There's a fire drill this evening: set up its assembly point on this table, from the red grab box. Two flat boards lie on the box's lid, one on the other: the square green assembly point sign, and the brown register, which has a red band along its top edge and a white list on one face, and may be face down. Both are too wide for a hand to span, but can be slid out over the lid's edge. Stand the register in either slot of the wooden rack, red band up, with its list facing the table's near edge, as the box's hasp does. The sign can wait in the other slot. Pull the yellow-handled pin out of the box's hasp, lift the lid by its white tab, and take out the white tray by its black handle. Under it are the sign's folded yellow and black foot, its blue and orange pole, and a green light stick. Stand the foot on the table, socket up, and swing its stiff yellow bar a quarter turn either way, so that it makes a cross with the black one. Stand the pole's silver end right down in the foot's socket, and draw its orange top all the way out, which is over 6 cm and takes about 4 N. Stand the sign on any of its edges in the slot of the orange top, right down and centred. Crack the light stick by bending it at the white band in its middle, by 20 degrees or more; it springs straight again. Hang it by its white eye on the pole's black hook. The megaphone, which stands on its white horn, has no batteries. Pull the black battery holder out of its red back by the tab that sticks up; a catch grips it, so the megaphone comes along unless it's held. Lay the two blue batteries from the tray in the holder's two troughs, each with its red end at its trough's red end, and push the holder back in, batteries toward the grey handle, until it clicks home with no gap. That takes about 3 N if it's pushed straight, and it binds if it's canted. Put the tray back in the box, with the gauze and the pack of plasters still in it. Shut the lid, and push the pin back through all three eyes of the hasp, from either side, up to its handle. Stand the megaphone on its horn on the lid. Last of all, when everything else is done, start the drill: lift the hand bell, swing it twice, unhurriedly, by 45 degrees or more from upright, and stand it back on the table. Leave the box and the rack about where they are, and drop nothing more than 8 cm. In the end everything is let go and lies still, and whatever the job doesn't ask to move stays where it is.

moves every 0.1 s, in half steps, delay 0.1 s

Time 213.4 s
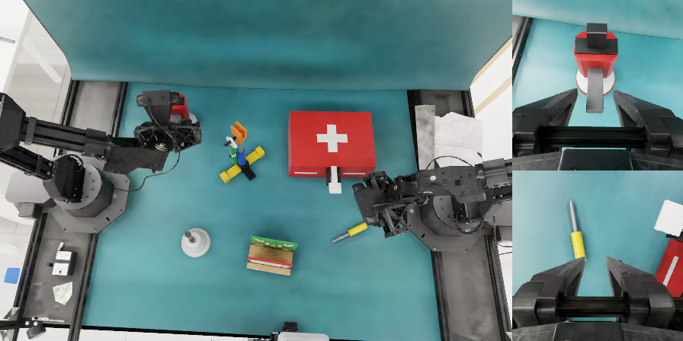C570 R569728305466593489465499594027 L448712362496571571600499507041

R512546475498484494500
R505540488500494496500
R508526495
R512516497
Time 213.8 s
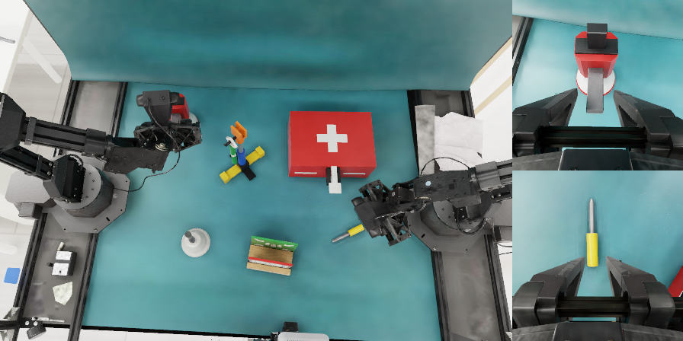C570 R569734302467594486460499591027 L448712362496571571600499507041

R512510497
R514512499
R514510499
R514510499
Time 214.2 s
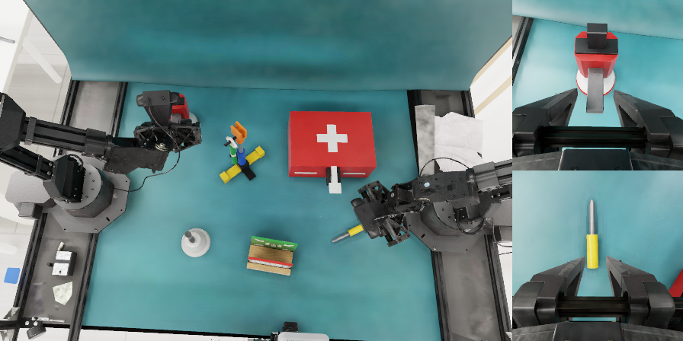C570 R569734302468594486459499591027 L448712362496571571600499507041

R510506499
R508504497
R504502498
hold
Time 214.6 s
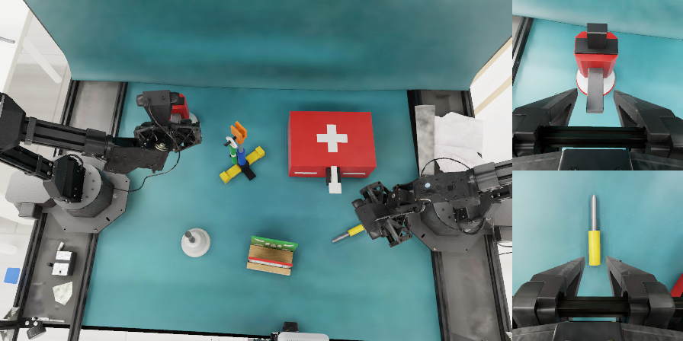C570 R570735301469594486459500591027 L448712362496571571600499507041

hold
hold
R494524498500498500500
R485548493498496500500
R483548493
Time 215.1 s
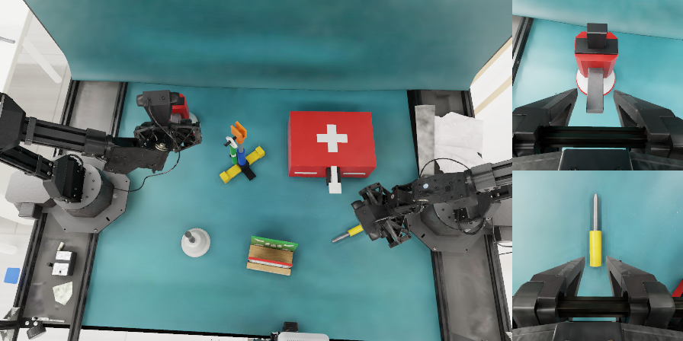C570 R569740301470594485456500590027 L448712362496571571600499507041

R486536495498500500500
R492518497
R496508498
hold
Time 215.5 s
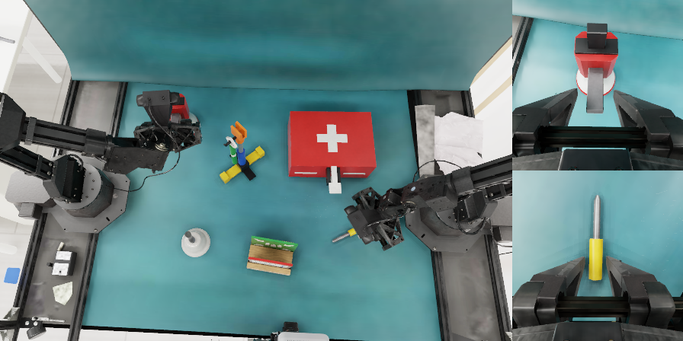C570 R568743300470594485456501590027 L448712362496571571600499507041

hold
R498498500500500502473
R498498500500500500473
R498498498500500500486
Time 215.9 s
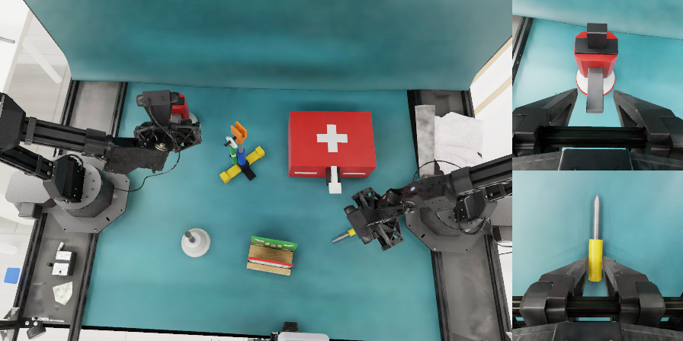C570 R568744300470594485456501590015 L448712362496571571600499507041

R498498500500500500486
R500498500500500500486
hold
hold
